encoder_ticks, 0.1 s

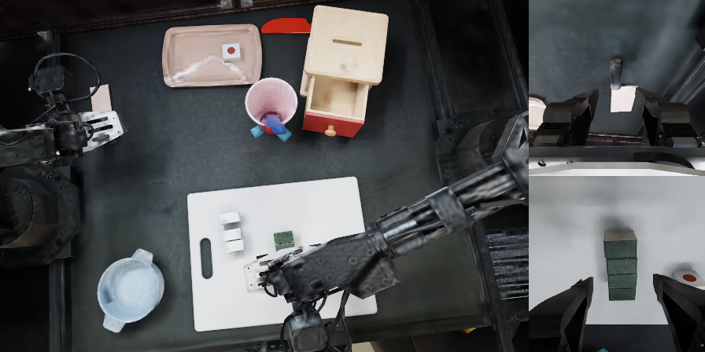R joints 19 23 -3 0 69 -73, -153 -38 84, 1 0 -100, -6 100 0, 60. L joints 20 -17 61 35 45 -103, 153 307 59, 42 5 -90, -14 99 -1, 45. Camera -111 -7 714, 19 -1 -98, -12 -99 -1
2269,2314,2015,2045,2833,1212,60,2273,1849,2746,2447,2560,871,45

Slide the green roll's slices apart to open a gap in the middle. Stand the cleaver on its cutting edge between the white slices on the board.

2269,2323,2020,2045,2821,1212,61,2272,1867,2753,2460,2542,851,44
